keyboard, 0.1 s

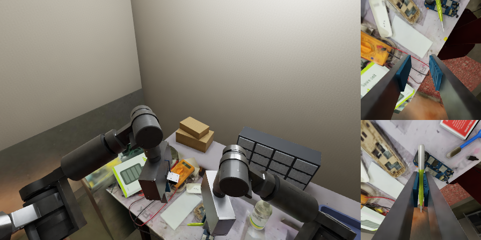R 85 578 272, -12 99 -1, 9 0 -100, 7. L -46 510 329, 14 99 -1, -16 1 -99, 30. Base. Camera 643, 0 56 83, 100 0 0

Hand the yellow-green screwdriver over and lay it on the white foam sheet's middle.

R> x7 L> d15 f9 s7 i1 q3 l3 x1
